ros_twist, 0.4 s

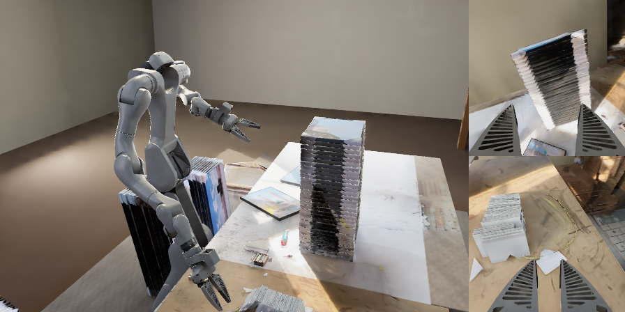R 494 -499 52, 60 -13 -79, -22 -97 -1, 44. L 364 254 485, 94 -1 -35, -12 -95 -29, 119. Camera 967 -1663 1095, -32 88 -34, 94 35 0

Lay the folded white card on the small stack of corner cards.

right_twist: {linear: {x: 0.001, y: 0.000, z: 0.001}, angular: {x: 0.00, y: 0.00, z: 0.00}}
right_gripper: {position: 0.046}
left_twist: {linear: {x: 0.000, y: 0.000, z: 0.000}, angular: {x: 0.00, y: 0.00, z: 0.00}}
left_gripper: {position: 0.119}
